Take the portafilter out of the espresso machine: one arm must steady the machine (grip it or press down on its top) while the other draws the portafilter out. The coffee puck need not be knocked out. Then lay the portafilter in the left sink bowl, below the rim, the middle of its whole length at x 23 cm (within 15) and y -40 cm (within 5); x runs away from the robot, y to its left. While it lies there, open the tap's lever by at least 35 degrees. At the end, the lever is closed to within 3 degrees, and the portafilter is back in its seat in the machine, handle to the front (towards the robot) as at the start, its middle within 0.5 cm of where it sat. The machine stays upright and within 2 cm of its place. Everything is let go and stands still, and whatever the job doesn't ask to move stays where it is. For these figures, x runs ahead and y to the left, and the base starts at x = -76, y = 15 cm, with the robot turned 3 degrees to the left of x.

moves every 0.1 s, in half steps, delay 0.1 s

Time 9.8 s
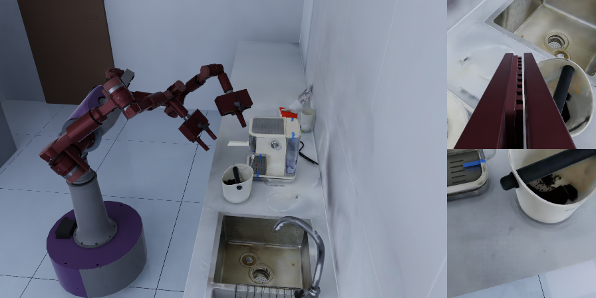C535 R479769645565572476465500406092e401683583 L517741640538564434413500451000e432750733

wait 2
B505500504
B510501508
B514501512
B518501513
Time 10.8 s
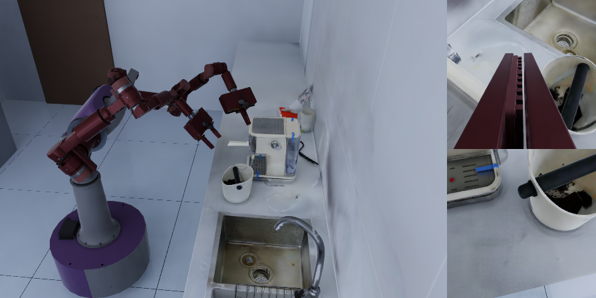C535 R486769650566572478468500405092e411683586 L524741647540565435415500448000e436750737

B519503515
B519503515
B519503515
B519503515
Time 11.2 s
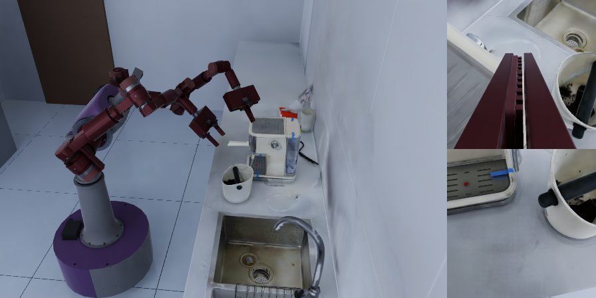C535 R491769656567572480471500404092e419683589 L530741655542565436416500445000e439750742

B519503515
B519503514
B519503514
B519503515
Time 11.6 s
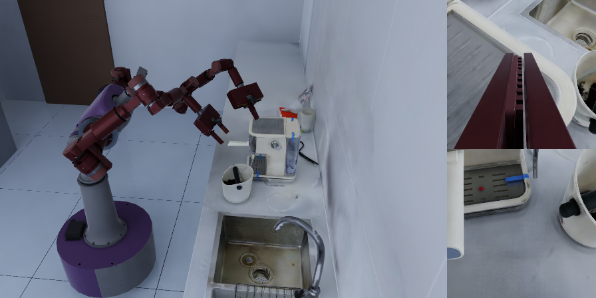C535 R496769661567572482473500404092e425683592 L535741660544565437418500443000e442750745

B519503515
B519503515
B519503515
B519502515
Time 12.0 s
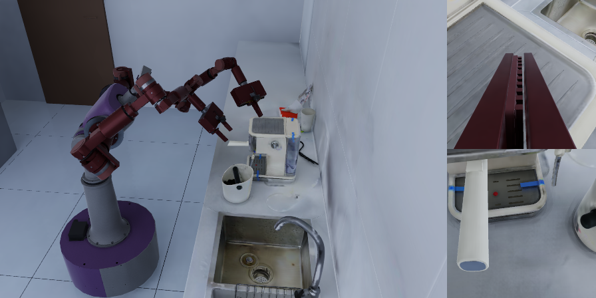C535 R502769667568572484477500403092e433683596 L540741668546565439420500440000e445750750

B519502515
B519502515
B514502511
B509502507
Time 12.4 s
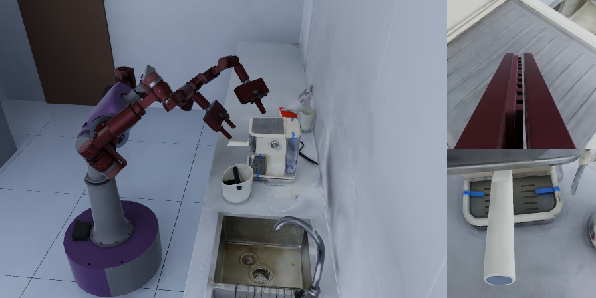C535 R506769673568572486479500402092e438683599 L545741674547565440421500438000e446750753

B505502503
hold
hold
hold
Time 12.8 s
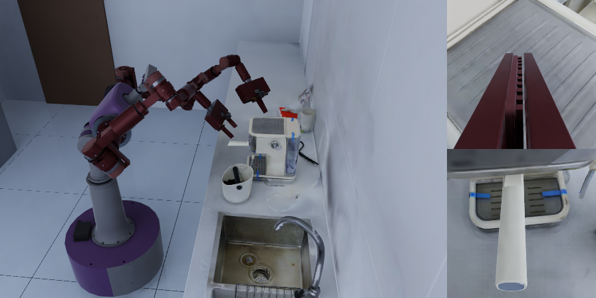C535 R507769673568572486479500402092e441684600 L545741675548565440422500438000e447752754

hold
R514522501498500500493 L499522506
R528544500498498500493 L497542512498500498500
R538562499500498500489 L497552514
R546570500500498500491 L499554516e495540534
R542562500498498500486e538558503 L499540508e497522534
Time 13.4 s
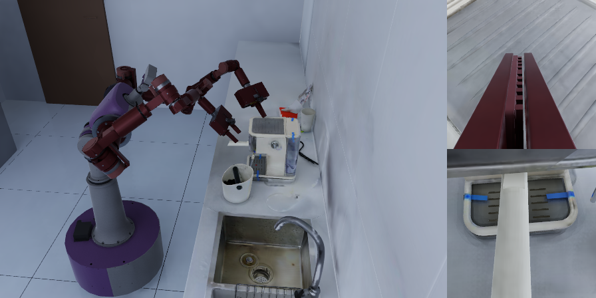C535 R516782673569571486481499402074e445692602 L544752677548564440421501438000e446759758

R536554497498500500488e536556499 L501530506
R528546496500500500486 L502524502
R527536494500500500488 L502522502
R514520497 L500512500
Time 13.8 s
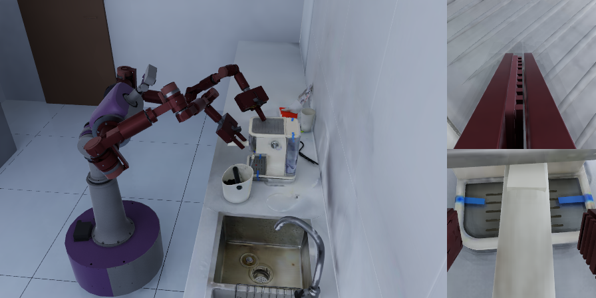C535 R522790673569571486481499402057e450698602 L544754677548563439421500438000e446762761

R502506500 L500508500e501498512
L500506502e501496512
Re507508495 L500506504
Re507508495 L500508504
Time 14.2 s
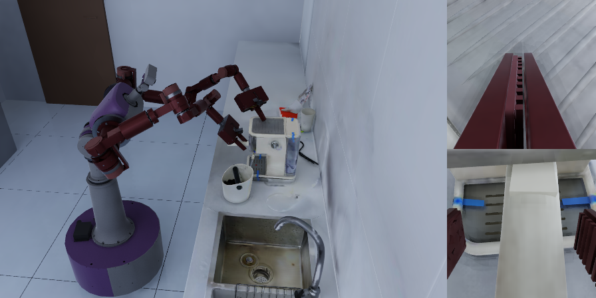C535 R522790674569571486481499402056e451700603 L544754677549562439421500438000e446762762

L500508504
L500506502
L500508502
L500508502
R500502500500500500460 L500506502
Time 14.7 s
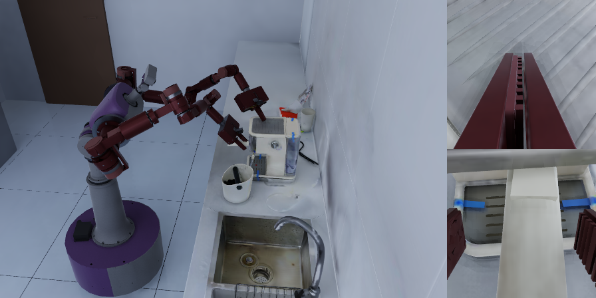C535 R522790673569571486481499402056e451700602 L544754677549562439421500438000e446762762

R500502500500500500460 L500506504
R500502500500500502466 L500508502
R500502502500500502475 L500508502
R500502500500498500476 L500508502
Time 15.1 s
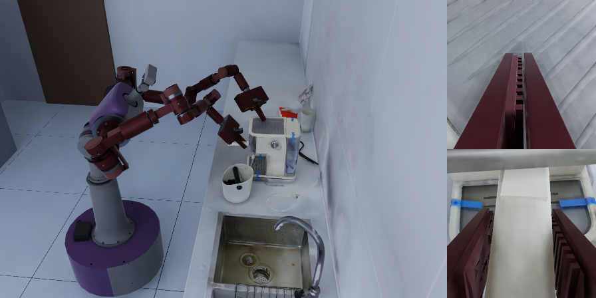C535 R522790673569571486481499402025e451701602 L544754677549562439421501438000e446762762

R500502500500498500476 L500508502
R500516502 L500506502
R500530502 L500506502
R500536500 L500508502
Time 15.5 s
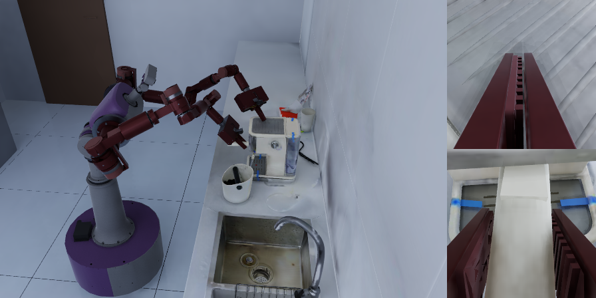C535 R522793672569571486481499402025e452702602 L544754677549563439421501438000e446761763

R500536500 L500508502
R469522505e510524499 L500508502e502492518
R439510511e506514501 L500508502e502490522
R422506515 L502508504
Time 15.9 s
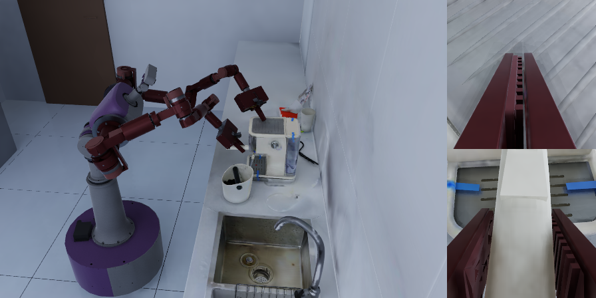C535 R516798674569571486481499402025e453704603 L544754677549562439421500438000e446760764

R416502517 L500508502
R412502518 L500508502
R410504516e498508520 L500508502
R424474497498500496490e498496498 L500508502e501494514
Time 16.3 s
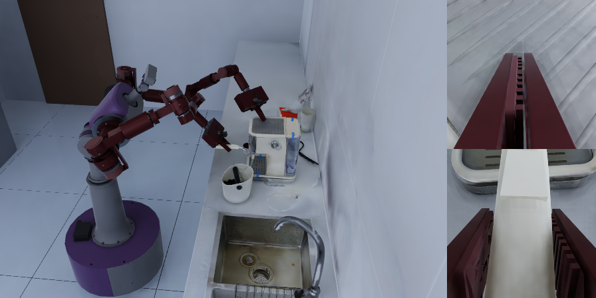C535 R497797678569571486481499402025e450701605 L544754677549562439421501438000e446760765

R438448478499498494490 L500508502e502492518
R467422447499496490490 L502508504
R491406421497498488490 L500508504
R501426396499502490490 L500508504
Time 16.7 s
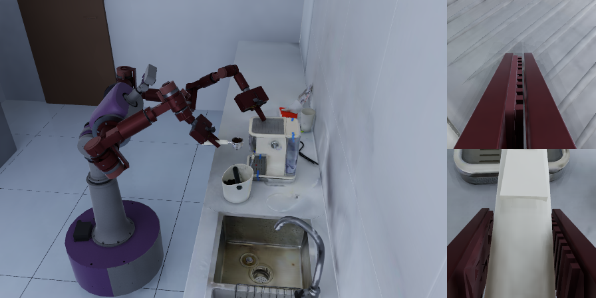C535 R488781665575565487483499401025e447692593 L544754677549562439421501438000e446758767

R501454380501502494490 L500508502
R505478370498504498490 L500508502
R512494369500506500490 L500508502e501494512
R526500370500506500490 L500508502e501492514
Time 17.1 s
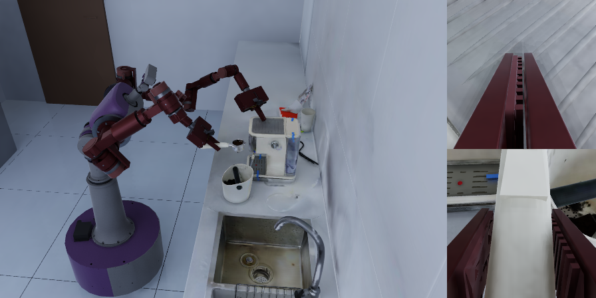C535 R489776641575564485481499402025e444686573 L544754677549562439421501438000e446758768

R535500373 L502508504
R541500373500504500490 L500508502
R547500374 L500508502
R549500374502504500490 L500506502
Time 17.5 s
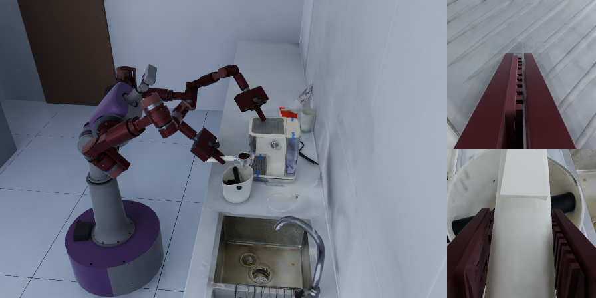C535 R497776614575564483480498402025e436686546 L544754677549562439421501438000e446757769

R547500374e437510390 L500502502
R545508373502506500490e437514400 L500500502
R543512373500506500490 L500498502e501488508
R539526375500506500490 Le501490510
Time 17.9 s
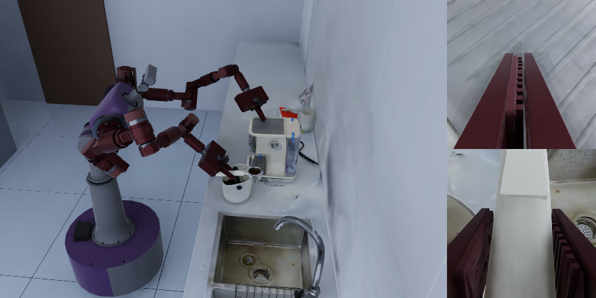C535 R508778583575564481477498403025e422691521 L544754677548563439421501438000e447756769

R533538376502506500490
R524552380502506502490 L502504500
R520562383502508502490 L500504500
R513574391500508502490 L500504500
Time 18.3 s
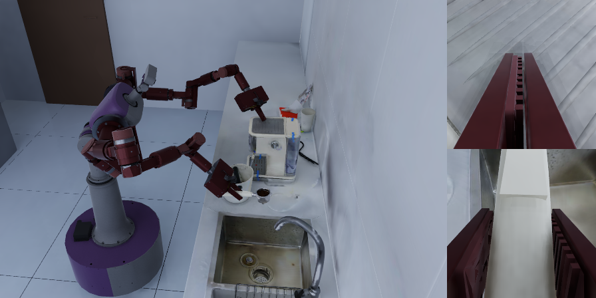C535 R513789558573564478473499404025e412700506 L544754677548563439421500438000e447755770

R509584394500508502490 L500504500
R505590398502508502490 L500504500
R500594402502508502490
R502594404500508502490e494534481 Le501492510
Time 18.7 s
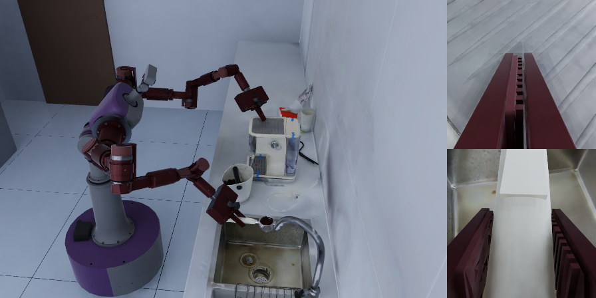C535 R515805539572565476468500405025e408708500 L544754677548563439421500438000e447755770

R506594406500508504490 L500504500e501492510
R515594417500506504490
R523596424500506502490 L500504500
R531596436
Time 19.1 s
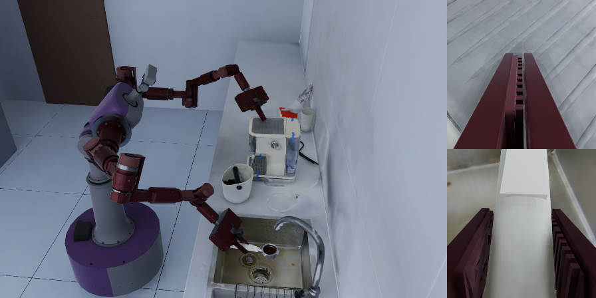C535 R518825520570566472463500407025e411716499 L545754678548564440421501438000e447754771

R540592449
R547588462
R551586470
R554584474
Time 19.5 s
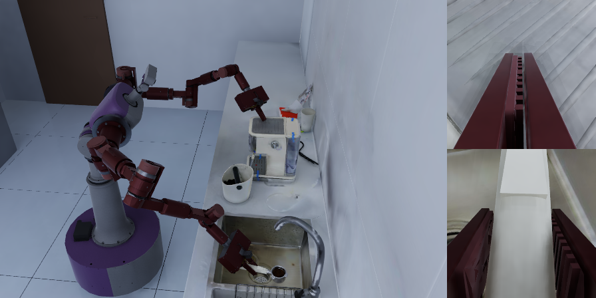C535 R531845511569566472463499407025e423726504 L545754677548563440421501438000e447754771

R554584474
R544574482e544560528
R533566487e534556523
R521550490 Le501492508
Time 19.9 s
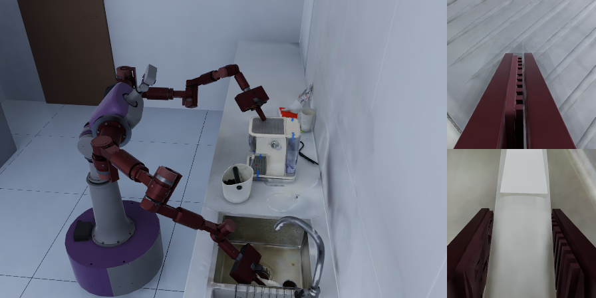C535 R539858507569566472463499407025e432735509 L545754677548563440421501438000e447754771

R513534493 Le501492508
R506518497
R500506498
hold
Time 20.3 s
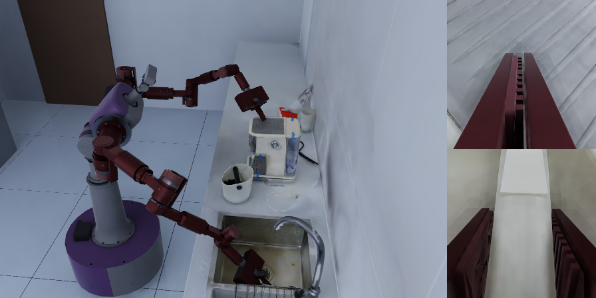C535 R541862507569567472463499407025e435739511 L545754678548564440421501438000e447753772

hold
hold
hold
hold
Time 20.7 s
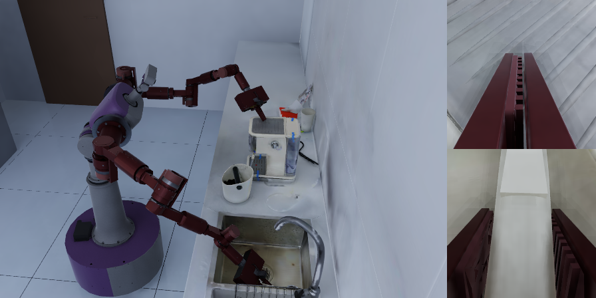C535 R541862507569567472463499407025e435739511 L545754678548563440421501438000e447753772

R500502500500502500520
R500502500500502500520
R500502500500500500510
R498504500
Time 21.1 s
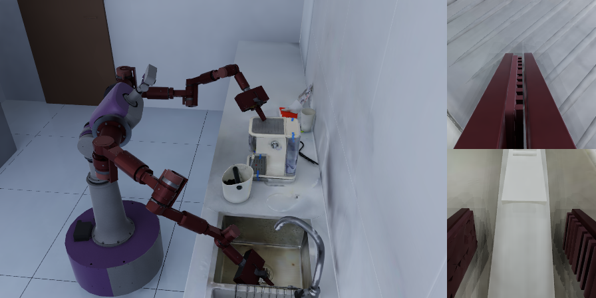C535 R541862507569566472463499407044e434739511 L545754678548563440421501438000e447753772

R498504500
hold
R485480507
R471458514
R458436516
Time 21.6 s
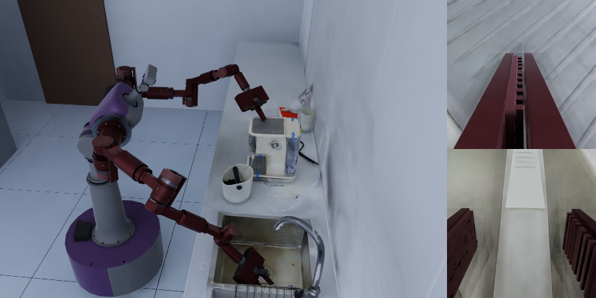C535 R539857508570566471463499407044e431735509 L545754678548563440421501438000e447753772

R448422518
R446412515
R449406512
R457400492499500494500
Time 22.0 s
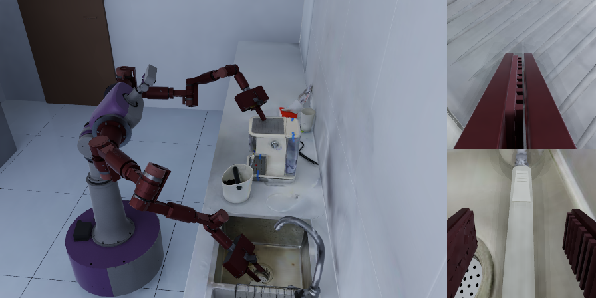C535 R527836511570565471463499407044e415724499 L545754678548563440422501438000e447753772

R462394477497498490500e394478451
R470394457497498490500e384494450
R479394440497500488500
R496402429499500484500
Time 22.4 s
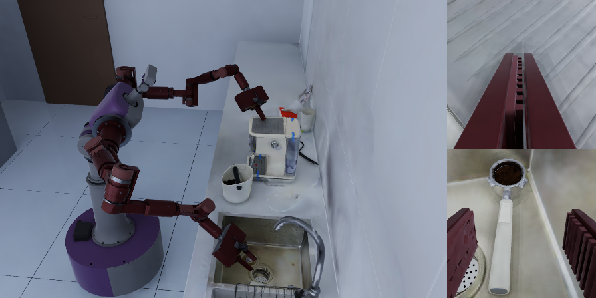C535 R521814502576559471465499406044e395722491 L545754678548563440422501438000e447753772

R511410421502500482500
R527424416503500484500
R542434413507502485500
R554446414509504485500
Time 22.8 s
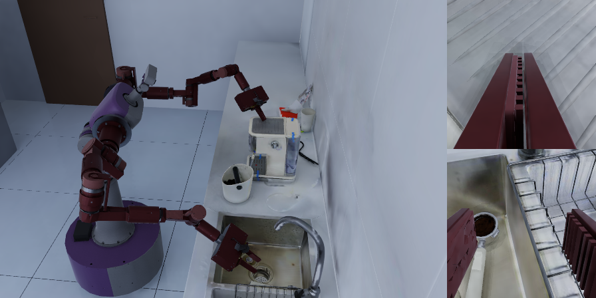C535 R528798483582550472465506407044e384723488 L545754677548563440421501438000e447753772

R559458415509504487500
R561464417509502487500
R563468419509502487500
R552476434507502491500
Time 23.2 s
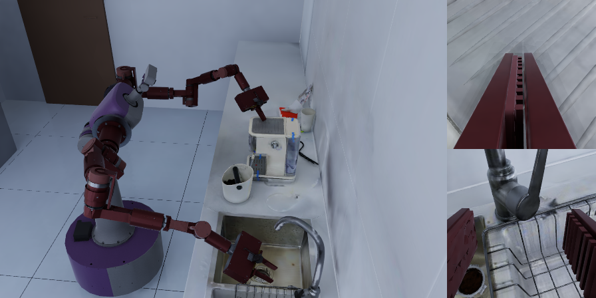C535 R541789465586543474464517408044e391719490 L545754677548563439421501438000e447753772

R540482451505502492500e552472520
R520492476e527490510
R502502496
hold
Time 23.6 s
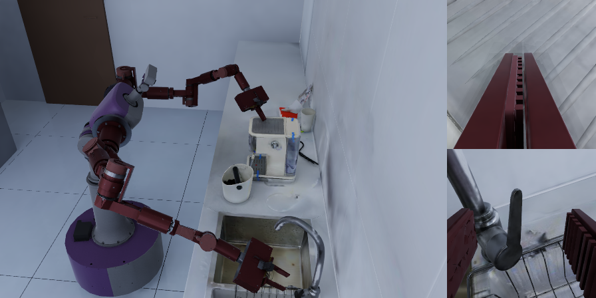C535 R545787460587541474464519409044e397715493 L545754678548563440421501438000e447753772

hold
hold
R523514494502500500493
R543526490502500502493
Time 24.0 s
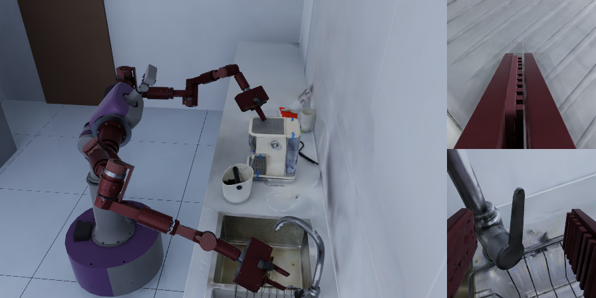C535 R547789459587542474463520409039e406713498 L545754677548563439421501438000e447753772

R559534489500500502493
R569538490500500502494e640484584
R559534491500498502489
R547528494500498502491
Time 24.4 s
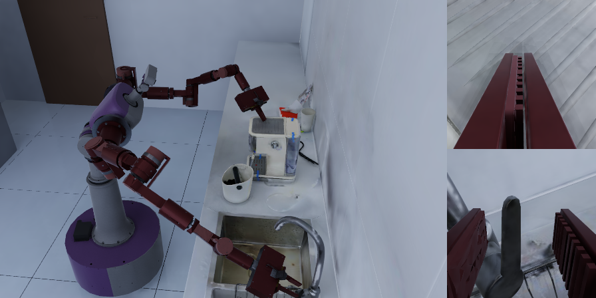C535 R561795457587542475463522410026e426711509 L545754678548563440421501438000e447753772

R525528486516508497493
R512526481531516493495
R506526478535518489500
R502528478537518489500
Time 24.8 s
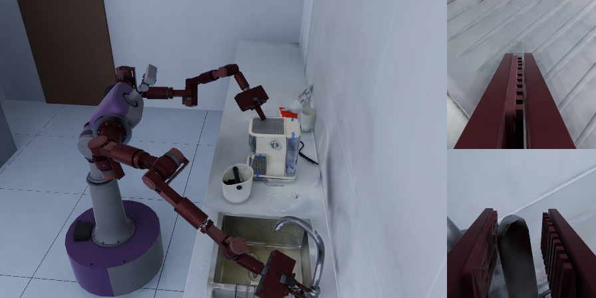C535 R565800454587542475456545422021e436716515 L545754679548563440422501438000e446753773

R500532480539518490500
R501532484537518489500
R499534488539520490500
R499534488541520490500
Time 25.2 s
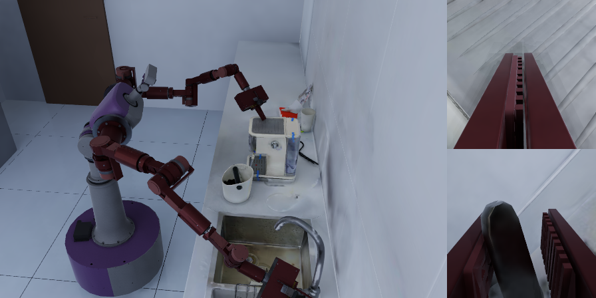C535 R566804451588541475452568444021e439722516 L545754679548563440422501438000e446753773

R499532492537518491500
R496530496531516493500
R498516498516508495500
R498506500
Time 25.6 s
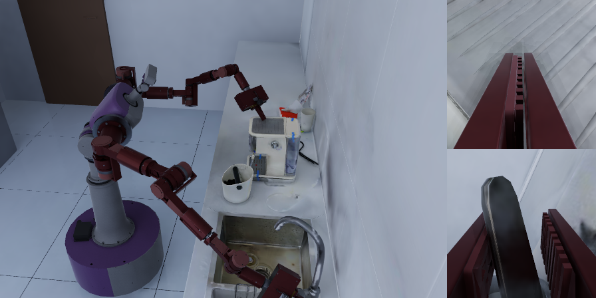C535 R566809450587542475451580466021e440726517 L545754679548563440422501438000e446753773

hold
hold
hold
R500490502484492505500
R502478504467484509500
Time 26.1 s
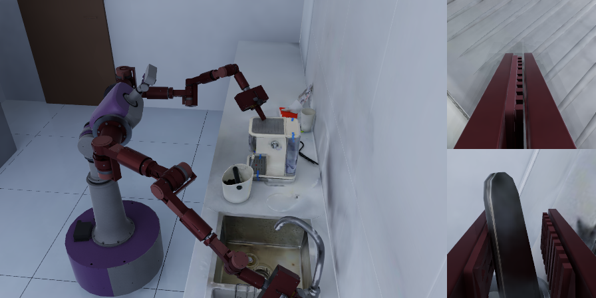C535 R565809450587542475451577460021e440725517 L545754679548563440422501438000e446753773

R501470508459480512500
R501466510455478514500
R501464516455478512500
R498466520455478512500
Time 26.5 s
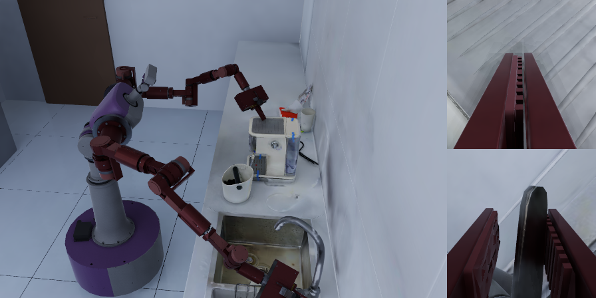C535 R564803452587543474453552429021e438719516 L545754679548563440422501438000e446753773

R496470522461480512500
R496476524463480511500
R498484520471486507500
R499488514482492504500
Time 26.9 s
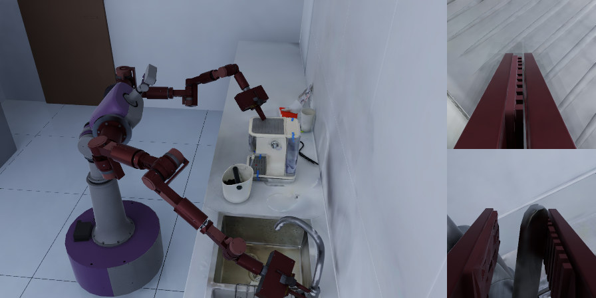C535 R564797456587542474461526412021e433713514 L545754679549563440422501438000e446753773

R497490512484492505500
R497494514484492505500
R499494514484490505500
R497494514484490505500
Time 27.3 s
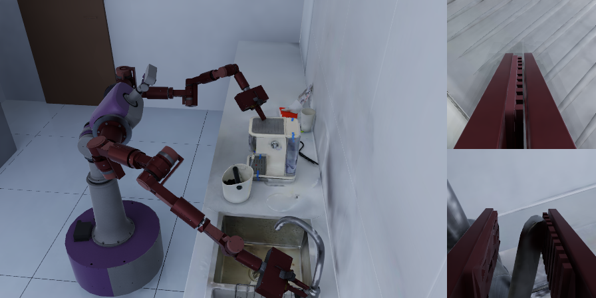C535 R562796457587542474467510406021e429711511 L545754678548563440422501438000e447753773

R497496514481492506500
R499494516484492505500
R499496510492494501500
R502498504
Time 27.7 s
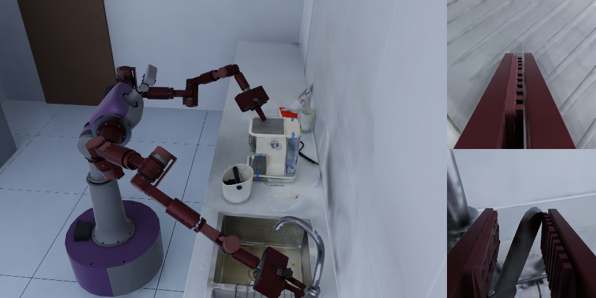C535 R560795457587542473470501405021e424710508 L545754677548563439421501438000e447753772

R488496501512506497515
R472490498525512494515
R449478506521510494515
R431470514512506497512
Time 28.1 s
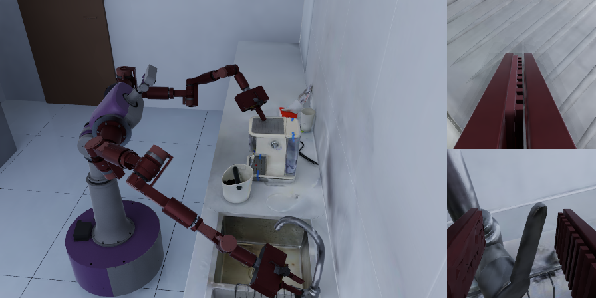C535 R556793461587543474467511406044e415712503 L544754678548563440422501438000e447753772

R414476536508504499514
R404490557498500504512e344578427
R407508572491500509511e380566453
R422530583491500513509
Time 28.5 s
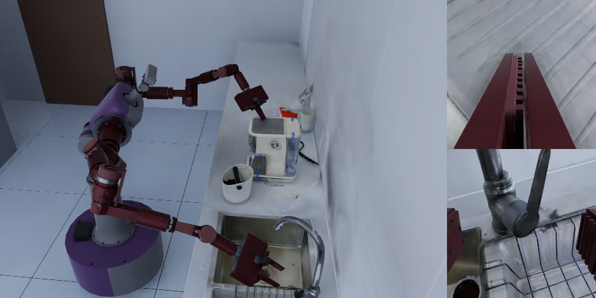C535 R536792472584547473464511407065e390721490 L545754678548563440422501438000e447753773

R430548590493498513510
R436552591493498513508
R444564594493498515508
R454572594497498516507
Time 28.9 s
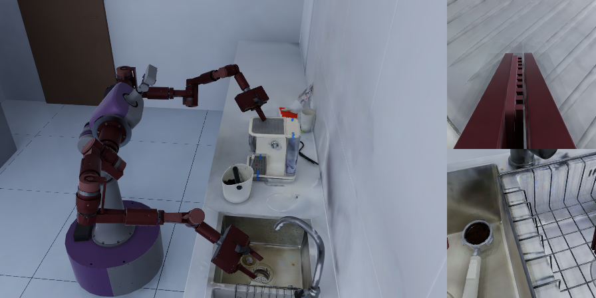C535 R521804491579554471463503407079e384725488 L545754677548563439421501438000e447753772

R468584590498500518507
R481592587501502516506
R491600580503500514506
R500602570503500514500
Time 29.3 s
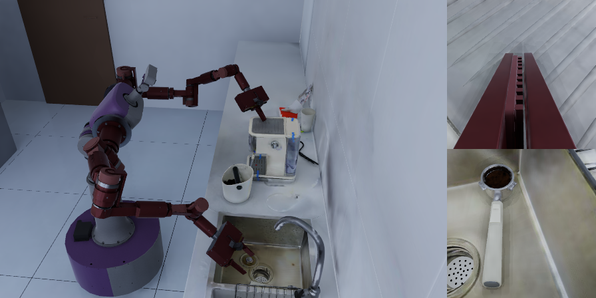C535 R516823510572563471463501407090e398723492 L545754677548563439421501438000e447753772

R519596540501500510500
R535592511
R534574497
R531558491
